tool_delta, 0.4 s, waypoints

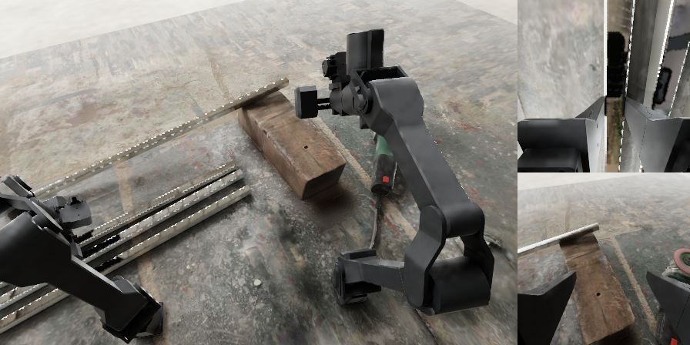R 162 428 498, -10 64 76, 99 -1 14, 86. L -467 692 257, 0 100 0, 54 0 -84, 18. Camera 709, 0 82 57, 100 -1 0

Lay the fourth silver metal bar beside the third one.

R500500500 L499499499501500500516
